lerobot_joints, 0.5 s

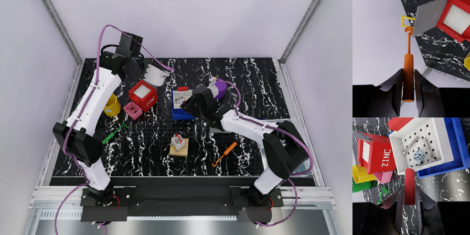R joints 38 94 60 -1 9 64, 358 -14 135, 72 36 -59, -18 -73 -67, 14. L joints -22 101 114 -61 -2 95, 446 171 307, 63 -22 -74, -66 36 -66, 16. Camera -176 11 952, 51 1 -86, 0 -100 -1
{"right_j1.pos": 38.1, "right_j2.pos": 94.1, "right_j3.pos": 59.7, "right_j4.pos": -1.3, "right_j5.pos": 9.2, "right_j6.pos": 63.9, "right_grip.pos": 17, "left_j1.pos": -22.4, "left_j2.pos": 101.2, "left_j3.pos": 113.6, "left_j4.pos": -60.7, "left_j5.pos": -2.4, "left_j6.pos": 94.8, "left_grip.pos": 18}

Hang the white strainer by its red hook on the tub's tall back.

{"right_j1.pos": 38.1, "right_j2.pos": 95.1, "right_j3.pos": 60.9, "right_j4.pos": -1.8, "right_j5.pos": 9.4, "right_j6.pos": 63.9, "right_grip.pos": 0, "left_j1.pos": -22.4, "left_j2.pos": 101.2, "left_j3.pos": 113.6, "left_j4.pos": -60.7, "left_j5.pos": -2.4, "left_j6.pos": 94.8, "left_grip.pos": 0}
